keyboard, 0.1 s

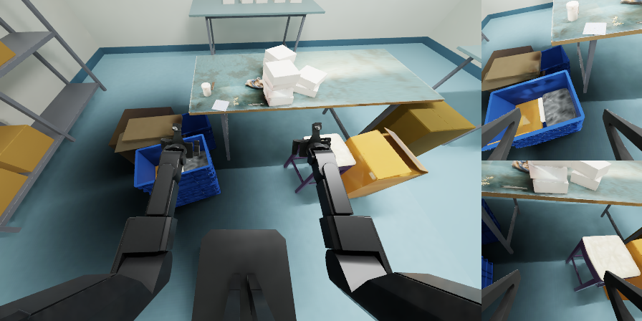R 296 514 395, 10 53 85, 99 -13 -3, 99. L -251 518 390, -11 54 83, 99 14 4, 99. Base. Camera 672, 0 87 50, 100 0 0

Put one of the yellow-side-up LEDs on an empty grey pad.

B 5 -1 -0.1
